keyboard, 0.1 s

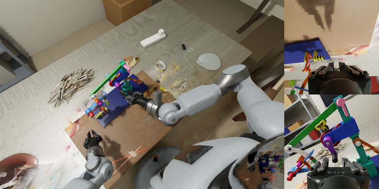R -105 751 377, -78 31 54, 62 47 63, 36. L -290 849 177, -40 64 66, -85 0 -52, 15. Camera 960, 0 90 44, 100 0 0

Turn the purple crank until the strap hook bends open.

R> x36 L> x1
